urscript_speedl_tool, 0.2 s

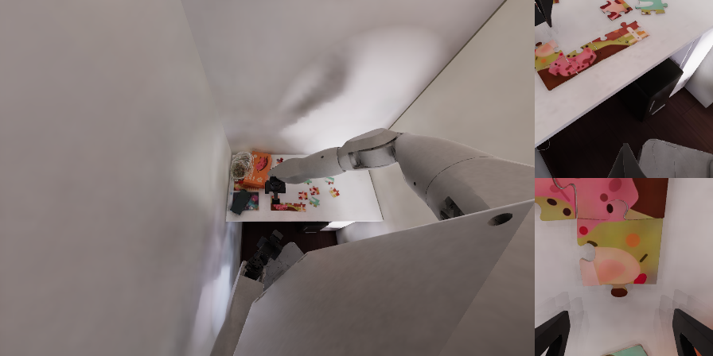R 43 950 371, 2 100 -1, -100 2 1, 68. L 44 847 104, 47 63 62, 79 1 -61, 0. Base. Head -38 65. Camera 983, 0 90 44, 100 0 0

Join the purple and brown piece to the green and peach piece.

speedl(in_tool([0.000, 0.000, 0.000, 0.00, 0.00, 0.00]), a=5) # right
rq_move(60) # right
speedl(in_tool([0.000, 0.000, 0.000, 0.00, 0.00, 0.00]), a=5) # left
rq_move(255) # left
set_base([0.037, -0.030, 0.00])
set_head([0.00, 0.00])
